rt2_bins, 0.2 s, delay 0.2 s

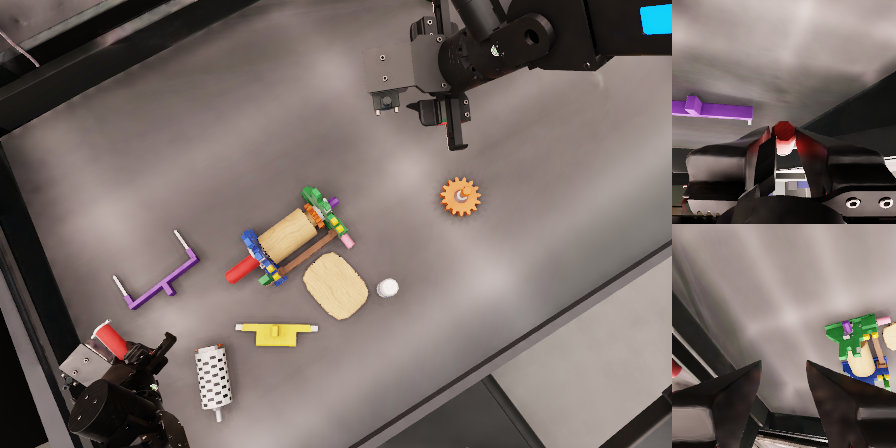R 464 -212 270, 38 15 -91, -85 45 -27, 38. L 440 340 56, 69 18 -70, -25 97 0, 22. Camera 298 22 767, 16 -11 -98, -58 -81 -1

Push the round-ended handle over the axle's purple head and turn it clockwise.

0 118 165 103 153 166 94 138 119 96 136 100 127 126 255
